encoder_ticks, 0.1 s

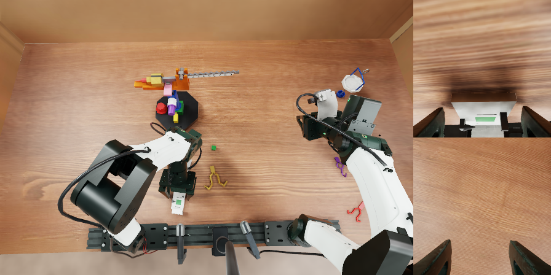R joints -15 76 46 -22 -19 -23, 341 -286 138, 64 17 -75, 24 -97 -1, 46. L joints -35 108 52 -64 14 -23, 121 120 17, -53 6 -85, -13 -99 0, 62. Camera 61 25 785, 32 0 -95, -2 -100 -1
1882,2913,2568,1794,1827,1788,46,1652,3274,2639,1324,2205,1791,62

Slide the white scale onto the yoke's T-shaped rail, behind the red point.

1882,2913,2568,1794,1827,1788,47,1647,3273,2635,1323,2208,1789,62
